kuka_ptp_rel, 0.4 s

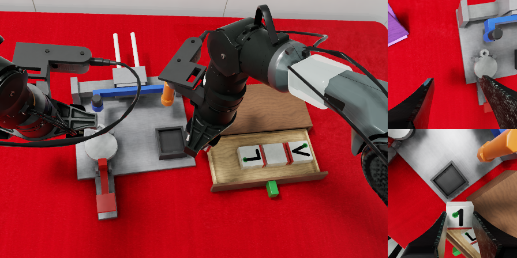R joints 29 111 -76 2 59 -31, 321 -130 81, 1 6 -100, 82 -57 -2, 40. L joints -31 98 -63 4 45 -28, 325 122 107, 28 -2 -96, -10 -100 -1, 74. Camera 4 4 690, 46 -17 -87, -11 -99 13

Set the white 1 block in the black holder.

R: PTP_REL {A1 1.79, A2 2.63, A3 -4.30, A4 0.51, A5 0.44, A6 16.84}
R: GRIP(25.4)
L: PTP_REL {A1 4.72, A2 3.19, A3 -4.96, A4 -5.43, A5 9.87, A6 0.37}
L: GRIP(74.1)
